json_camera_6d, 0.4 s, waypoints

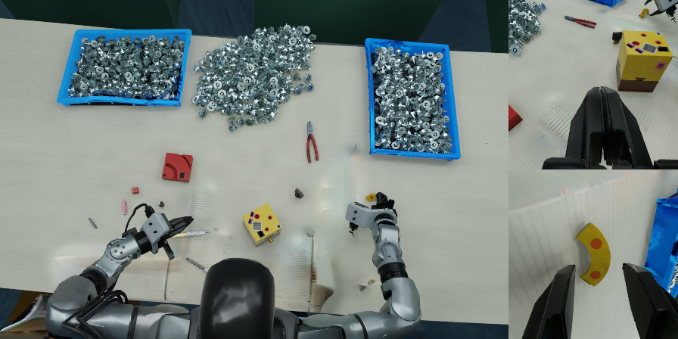R 332 85 1161, 14 -41 90, 14 -89 -43, 34. L -154 120 1021, 80 -36 47, 52 81 -27, 0. Camera 1158, 1 -31 -95
{"right": {"position": [0.332, 0.085, 1.161], "rotation": [-0.981, -0.184, 0.065, 0.138, -0.891, -0.432], "gripper": 0.034}, "left": {"position": [-0.154, 0.120, 1.021], "rotation": [0.290, -0.460, -0.839, 0.518, 0.813, -0.266], "gripper": 0.000}}

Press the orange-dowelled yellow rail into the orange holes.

{"right": {"position": [0.335, 0.078, 1.170], "rotation": [-0.982, -0.178, 0.071, 0.129, -0.890, -0.438], "gripper": 0.035}, "left": {"position": [-0.154, 0.119, 1.021], "rotation": [0.292, -0.460, -0.838, 0.522, 0.811, -0.264], "gripper": 0.000}}
